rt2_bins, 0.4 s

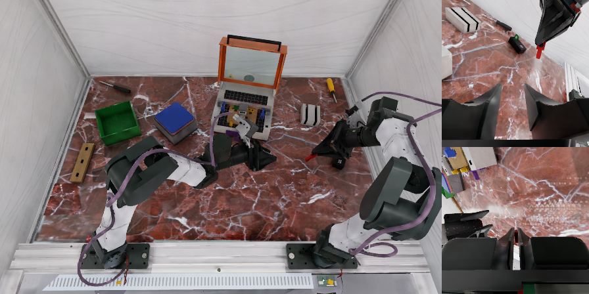R 293 -310 140, 37 51 -78, -32 -71 -62, 5. L 292 -164 117, 36 -93 -6, -83 -35 44, 34. Camera -120 2 857, 51 -1 -86, 0 -100 1

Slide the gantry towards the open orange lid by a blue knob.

0 145 70 121 31 84 104 255 185 144 128 185 95 194 156
